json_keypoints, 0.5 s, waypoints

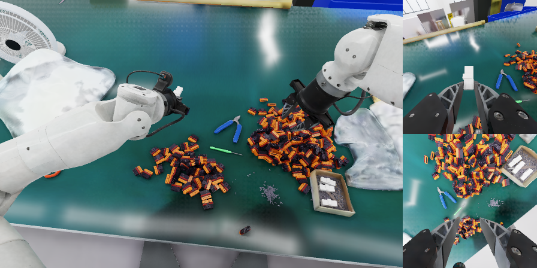R 480 -183 258, 6 23 -97, -85 -50 -17, 40. L 554 159 247, 78 -15 -60, -28 -95 -13, 17. Camera 98 28 724, 56 6 -82, 10 -100 0
{"right": {"points": [472.2, -210.7, 375.0, 505.1, -168.2, 263.7, 454.4, -198.3, 253.3]}, "left": {"points": [459.6, 176.4, 319.2, 548.3, 140.9, 244.2, 558.8, 176.2, 249.2]}}

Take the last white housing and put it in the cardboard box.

{"right": {"points": [472.1, -210.7, 374.9, 505.2, -168.1, 263.6, 454.3, -198.3, 253.1]}, "left": {"points": [416.4, -45.1, 294.5, 472.3, -125.1, 224.1, 488.6, -114.1, 227.3]}}
